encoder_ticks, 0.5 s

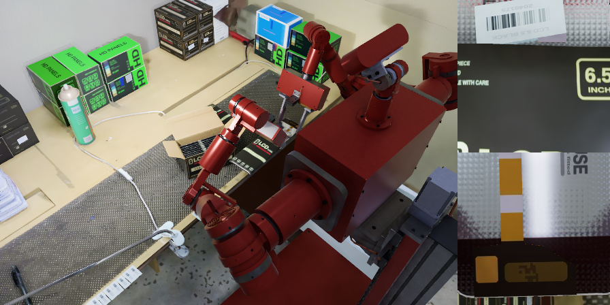R joints 157 -82 -112 -90 67 131 -36, 339 -166 104, -3 35 -94, 100 7 0, 73. L joints -130 -108 154 -103 -36 96 -3, 329 -69 105, 5 -57 -82, -100 -10 0, 85. Camera -249 627 977, 52 -45 -72, -66 -75 0
3829,1116,778,1026,2810,3543,1641,73,567,823,3800,873,1634,3135,2008,85

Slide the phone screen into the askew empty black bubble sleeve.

3831,1077,772,1039,2777,3540,1648,32,564,823,3798,870,1633,3133,2014,44
